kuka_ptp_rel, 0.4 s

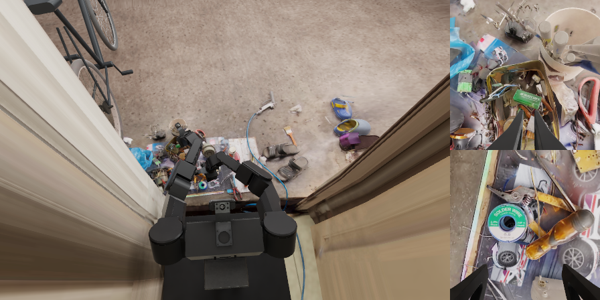R joints -51 0 65 -50 -27 62 52, 438 85 97, -7 29 -95, 95 33 3, 68. L joints 52 -1 -34 43 21 61 -53, 655 237 197, 48 47 -74, 64 -76 -6, 11. Camera -134 7 1438, 49 -3 -87, -5 -100 0

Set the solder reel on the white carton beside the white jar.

R: PTP_REL {A1 1.53, A2 -1.13, A3 0.70, A4 -0.25, A5 0.18, A6 -2.51, A7 1.99}
R: GRIP(68.4)
L: PTP_REL {A1 0.04, A2 0.07, A3 0.02, A4 -0.10, A5 0.06, A6 -0.03, A7 0.08}
L: GRIP(10.8)
